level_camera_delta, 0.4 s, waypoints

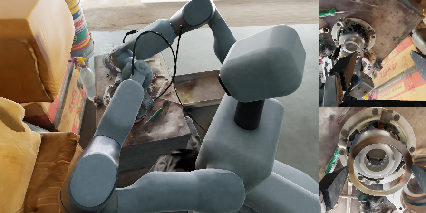R -156 859 696, 0 100 0, -98 0 19, 84. L -139 729 540, -23 94 25, -74 0 -67, 74. Camera 1016, 0 79 61, 100 0 0

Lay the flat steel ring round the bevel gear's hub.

R501511500500500500494 L500500500500500500501
